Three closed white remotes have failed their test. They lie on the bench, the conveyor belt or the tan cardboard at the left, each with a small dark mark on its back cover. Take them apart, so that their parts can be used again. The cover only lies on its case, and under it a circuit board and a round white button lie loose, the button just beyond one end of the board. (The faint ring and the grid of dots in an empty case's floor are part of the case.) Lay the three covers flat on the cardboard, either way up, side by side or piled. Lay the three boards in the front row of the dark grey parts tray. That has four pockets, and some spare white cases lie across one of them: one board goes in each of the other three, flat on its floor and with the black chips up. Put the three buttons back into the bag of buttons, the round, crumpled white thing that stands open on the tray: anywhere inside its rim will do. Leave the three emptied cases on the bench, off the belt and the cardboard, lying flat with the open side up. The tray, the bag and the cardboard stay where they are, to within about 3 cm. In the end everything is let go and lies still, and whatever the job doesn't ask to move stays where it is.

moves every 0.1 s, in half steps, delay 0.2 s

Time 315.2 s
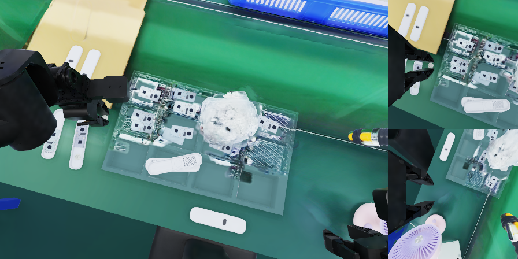C574 R583643235497598517599501514049e648569177 L442658306505600504506504400017e393569241

L563490498502492501490
L566492499502492500490
L567492497502494500490
L566492499502492500490
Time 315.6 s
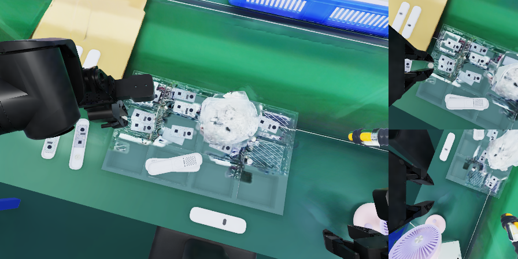C574 R583643235497598517599501514049e648569177 L458656305506600505513505401017e401558254

L567492497501492498490
L566492499501492498490
L566492499502492500490
L566492501502492500490
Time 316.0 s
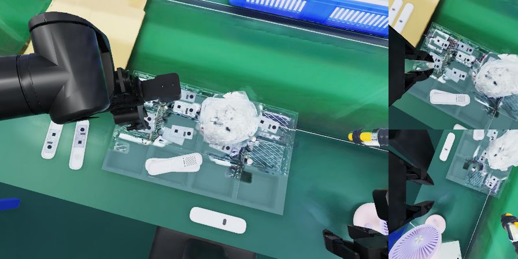C574 R583643235497598517599501514049e648569177 L472655303507600507519505402017e410556263

L567492499502492500490
L567492499501492498490
L567492499501492498490
L566492499502492500490
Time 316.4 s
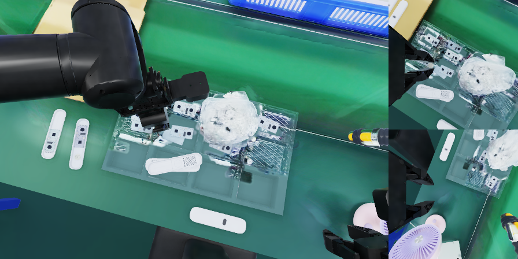C574 R583643235497598517599501514049e648569177 L484653302507599508525506403017e419554270

L567492499502492500490
L568492501503492497490
L568492501503492497490
L567492497502492500490
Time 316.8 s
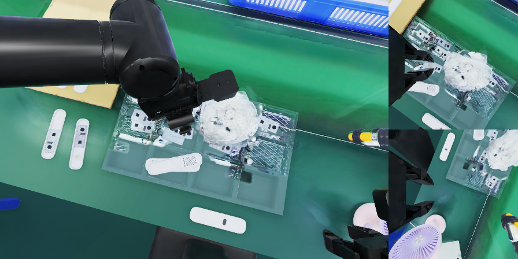C574 R583643235497598517599501514049e648569177 L500651301508599510531507405017e431552277

L567494497502492500490
L566498499501492498490
L564504499501492498490
L537504500502494500490
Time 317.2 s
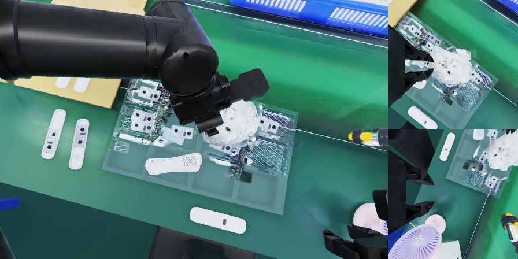C574 R583643235497598517599501514049e648569177 L514650300510599512537507407017e442550280

L529512499502494501490
L533518500502494500490
L534520496
L518514500500496500490
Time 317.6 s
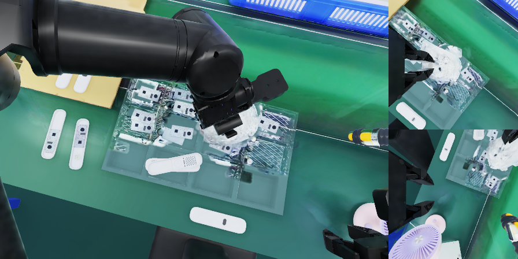C574 R583643235497598517599501514049e648569177 L524651300510599514541508409017e450550282

L508516500
L502520501
L500522502
L500518502
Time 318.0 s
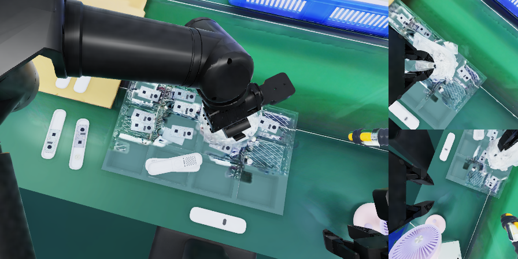C574 R583643235497598517599501514049e648569177 L527654299511598514543508410017e454552283

L502516501500498500490
L502514501
L500512502
L500510502
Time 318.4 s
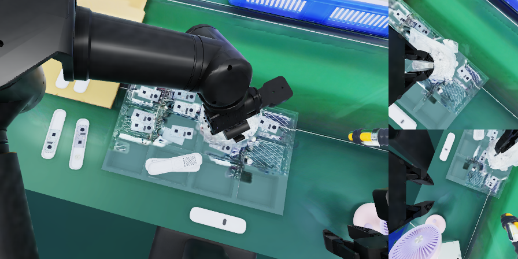C574 R583643235497598517599501514049e648569177 L528658299511598513544507410017e455554283

L499508502
L499506502500498502514
L499502502500498502512
L500500502500500500510
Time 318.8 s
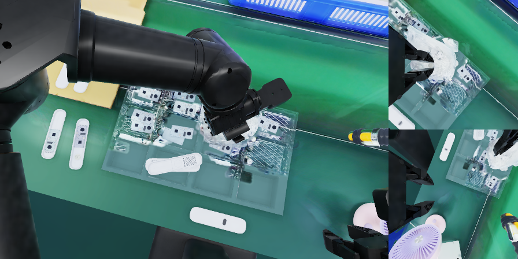C574 R583643235497598517599501514049e648569177 L528659299511598514544507410017e455555283

hold
hold
hold
hold
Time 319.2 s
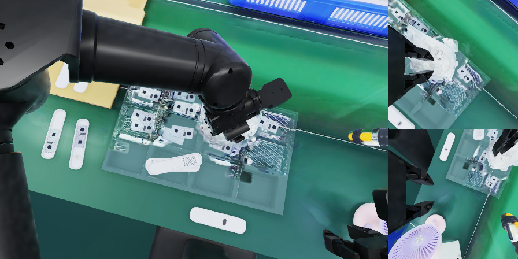C574 R583643235497598517599501514049e648569177 L528659299511599514544508411028e455554283

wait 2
L498480492500504500500
L499458486500508498500
L500462463499514494500
L495480442499518494500
L491496428499522494508
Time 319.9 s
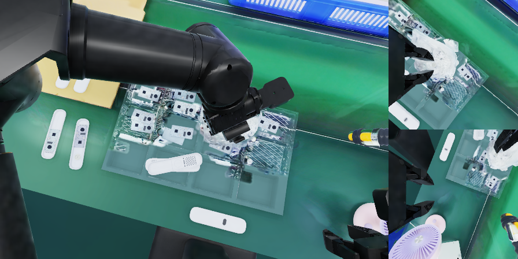C574 R583643235497598517599501514049e648569177 L528656298511599513542507409028e454552283

L494500430499522494508
L494504430498522492511
L494506430498522492508
L491508426497522495510
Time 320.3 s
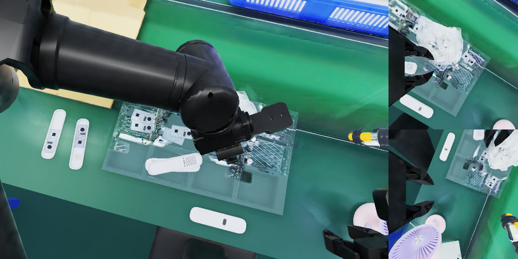C574 R583643235497598517599501514049e648569177 L526654285518598510527505404035e447551282

L493508426497522495507
L493508428496520493506
L493508428496520493500
L491508428497522495500
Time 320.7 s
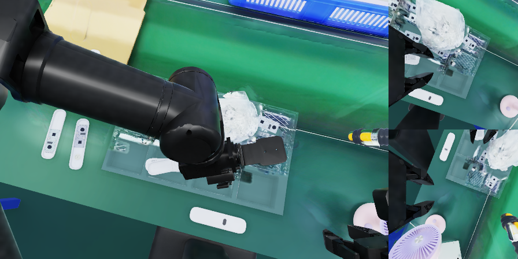C574 R583643235497598517599501514049e648569177 L524655271523597506513503401045e443553281

L491508426497522495500
L491510428497522495500
L491510428497522495500
L493506454497512497500
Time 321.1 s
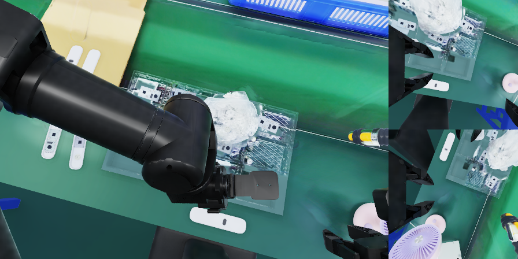C574 R583643235497598517599501514049e648569177 L523657257528596501498502400047e440556281

L493508461497510497500
L495512460499512496500
L493512454497512497500
L497508470500508498500
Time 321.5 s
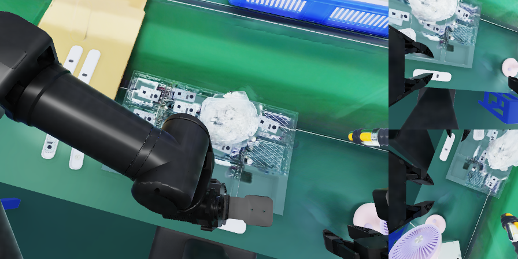C574 R583643235497598517599501514049e648569177 L521658248531595497488501401047e440559281

L497510478500508498500
L497512480500508498500
L495512479498506499500
L498512482498506499500
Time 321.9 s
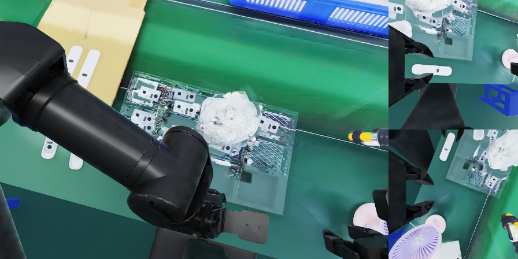C574 R583643235497598517599501514049e648569177 L521660243532595495482501402047e440561282

L498510484498506499500
L498510484
L498510484498506499500
L499508486
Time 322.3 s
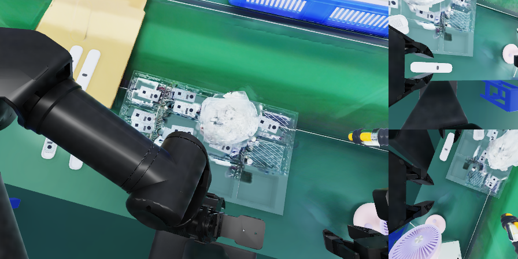C574 R583643235497598517599501514049e648569177 L520663240533594493478501402047e440563282

L498504490
L499500494
L499500496
hold
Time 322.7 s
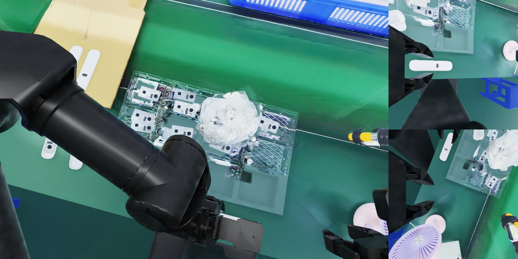C574 R583643235497598517599501514049e648569177 L520664239533594492476500403047e441565282

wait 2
L503518497
L507534496
L503536497
L500530500
L500518502500498500494
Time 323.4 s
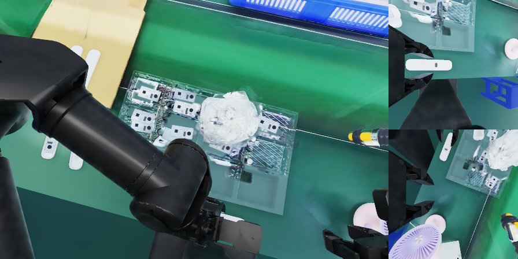C574 R583643235497598517599501514049e648569177 L521668238533594492476500403047e442568283

L500506500500500500494
L500502502500500500488
L500500500500500502488
L500500502500500502488
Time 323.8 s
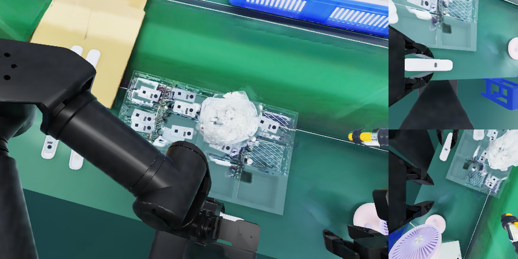C574 R583643235497598517599501514049e648569177 L521671238534594492476500403042e443570283

L501500504500500500488
L500500502500500500494
L499500502500498500494
L499488502500500500494
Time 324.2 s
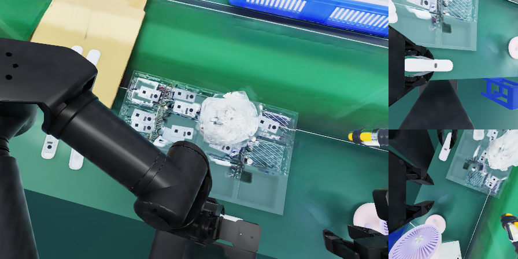C574 R583643235497598517599501514049e648569177 L521671238533594491476500403036e443570283

L500476500500500500504
L506448517
L511426538
L512448534
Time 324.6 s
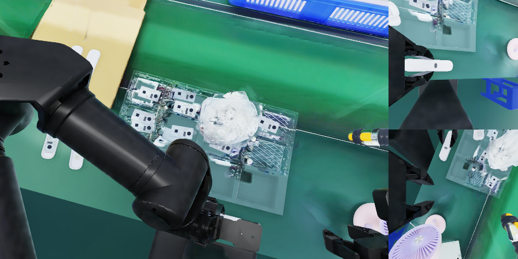C574 R583643235497598517599501514049e648569177 L521668238533594491476499403036e442567283

L508482515
hold
hold
L490480509500492500500
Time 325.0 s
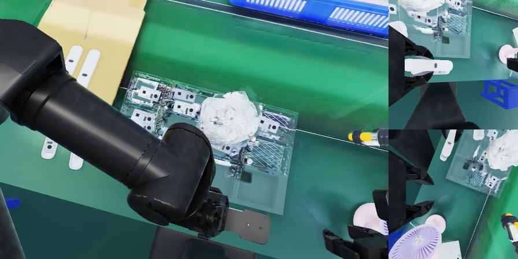C574 R583643235497598517599501514049e648569177 L522660243533594492476500403036e440560282

L480462521500484500500
L470468540502480500500
L462480550502480500500
L454490550500478500500
L455496552500478500500
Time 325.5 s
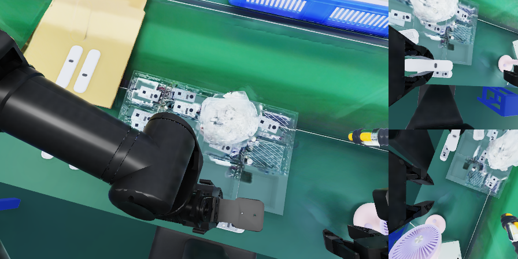C574 R583643235497598517599501514049e648569177 L518654249534594496487500401036e431557278

L454500550500480500500
L457502551500478500500
L457504553500476500500
L455504554500478500500
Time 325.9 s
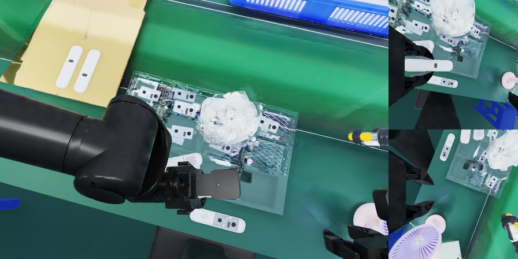C574 R583643235497598517599501514049e648569177 L508654259534594501503500400036e417558270

L455502554500478500500
L455502554500478500500
L455504554500478500500
L455504554500478500500
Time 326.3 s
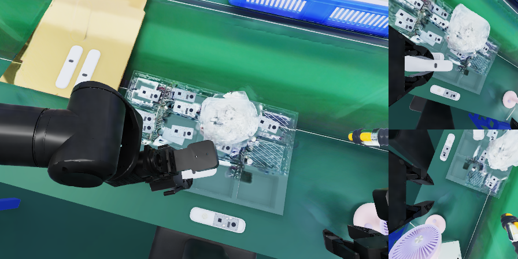C574 R583643235497598517599501514049e648569177 L499654270533594506519500402036e407561262

L455504554500478500500
L455502554500476500500
L455502554500476498500
L455504554500478498500
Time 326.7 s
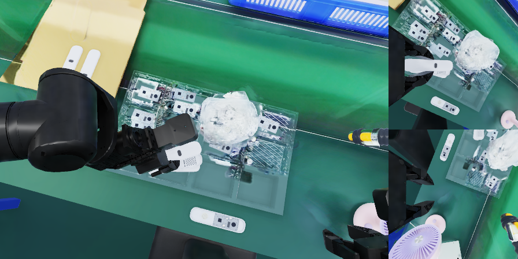C574 R583643235497598517599501514049e648569177 L490655281532594511534500406036e401564255

L453504554500478500500
L453504554500478500500
L455504554500478500500
L453504554500476500500
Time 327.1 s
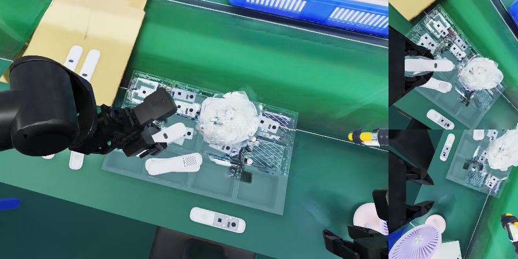C574 R583643235497598517599501514049e648569177 L481656292530594516548500412036e398566250

L453502552500476500500
L453504554500478500500
L455504554500478500500
L455504554500478500500
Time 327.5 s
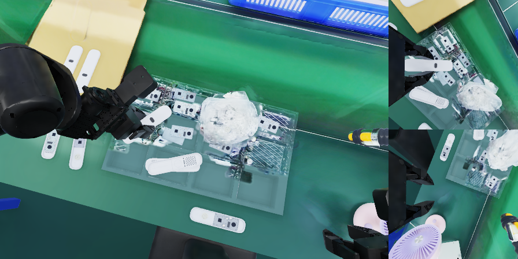C574 R583643235497598517599501514049e648569177 L471656303527594521562500421036e396567248

L453504552500478500500
L453504552500478500500
L455504552500478500500
L455504554500478502500
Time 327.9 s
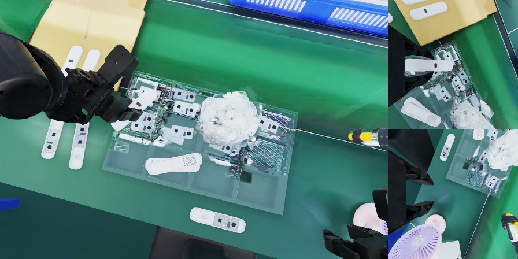C574 R583643235497598517599501514049e648569177 L462657314523594525573500432036e396567248

L455506554500478502500
L455506552500478500500
L453506552500478500500
L453506552500478500500
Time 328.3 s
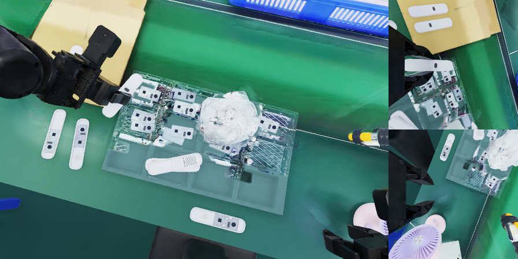C574 R583643235497598517599501514049e648569177 L454657324519594528582500443036e397566250

L455508552500478500500
L454512550498478500500
L472508529498486500500
L475512526500488500500
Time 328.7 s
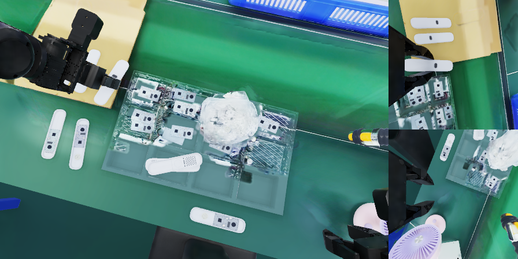C574 R583643235497598517599501514049e648569177 L443658336515594531591500458036e400565254

L474516529500486500500
L473516527500486502500
L483510516500494502500
L490516509500496500500
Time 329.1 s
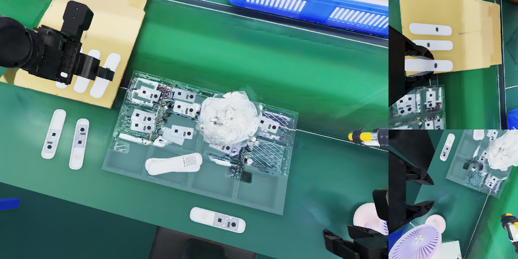C574 R583643235497598517599501514049e648569177 L439660342512594532594499467036e402565257

L492520508500494500500
L493522506498494500500
L495516505498494500500
L495514505
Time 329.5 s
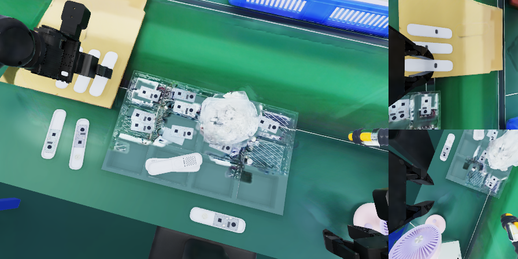C574 R583643235497598517599501514049e648569177 L436663344510594533596500472036e404566258

L493514506500496500500
L495514503
L496512501
L500510500
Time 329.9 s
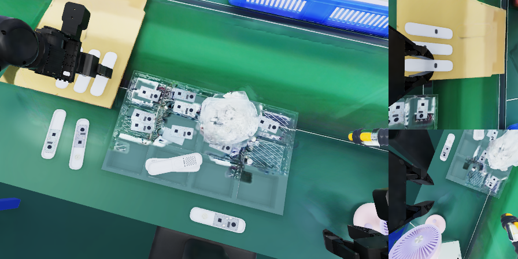C574 R583643235497598517599501514049e648569177 L435665346509594533597500475036e405566260

L500506500500498502514
L500504500500500502512
L504502499500500500510
L504502499
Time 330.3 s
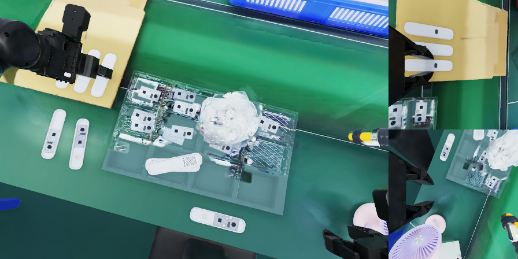C574 R583643235497598517599501514049e648569177 L434667346508594533597500476041e405567260

L503502497
hold
hold
hold
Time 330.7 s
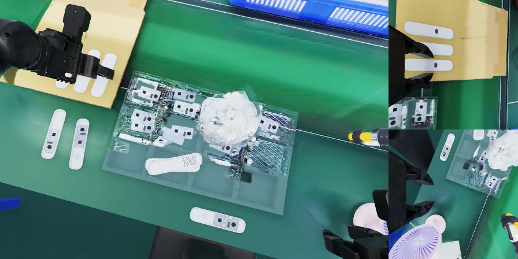C574 R583643235497598517599501514049e648569177 L434667346508594533597500476047e405567260

hold
L497482495499508502500
L491462488497516503500
L480460476497526505500
L472474461497534507500
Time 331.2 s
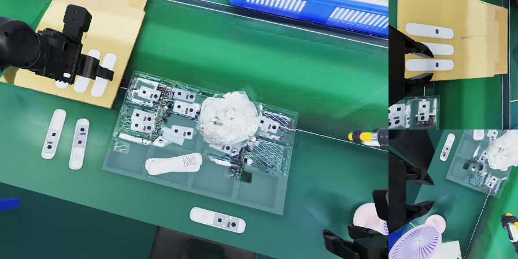C574 R583643235497598517599501514049e648569177 L434665345508595532596501472047e405566259

L470488450496536507510
L470492450494536508510
L470496452494536508514
L470498452496536507510
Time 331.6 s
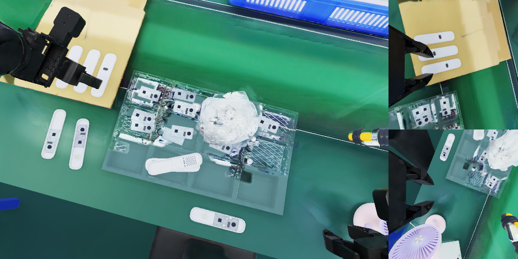C574 R583643235497598517599501514049e648569177 L428661336510596526586505449052e400565253

L469500448495536505513
L471502447493536506510
L472502449494536508511
L474502451496536507507
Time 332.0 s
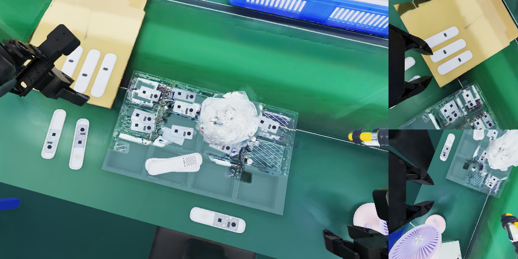C574 R583643235497598517599501514049e648569177 L420661326511598519568507427066e394569243

L474502449495536505500
L474504449495536505500
L470504450496534507500
L467504448494534508500
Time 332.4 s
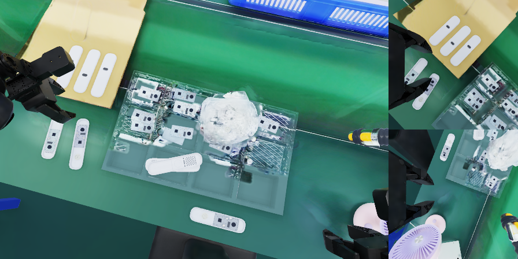C574 R583643235497598517599501514049e648569177 L414661316509599512545507411075e389578231

L467506448494536508500
L466506451496536507500
L478504468497518503500
L478506474497514503500
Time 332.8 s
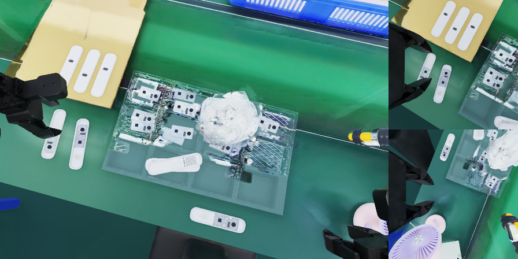C574 R583643235497598517599501514049e648569177 L408662305506600506519505402075e388583220

L477506473497522505500
L475508471495518505500
L481504482497510505500
L487508487499510504500
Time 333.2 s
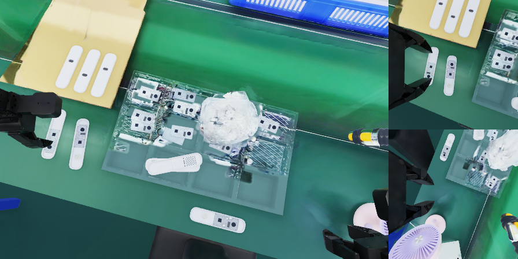C574 R583643235497598517599501514049e648569177 L404664299504600503503503400075e387585214

L489510488499512502500
L488510491499508502500
L488510493499506502500
L489510490499508502500
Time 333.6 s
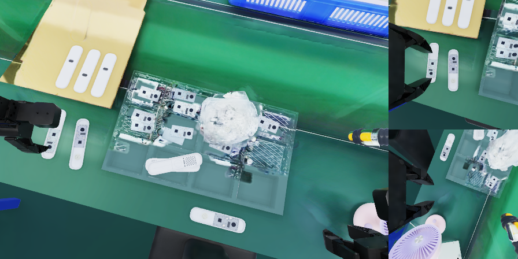C574 R583643235497598517599501514049e648569177 L402665296502600501495501400075e387585212

L489510490499508502500
L489510490499508502500
L491506496
L494502499
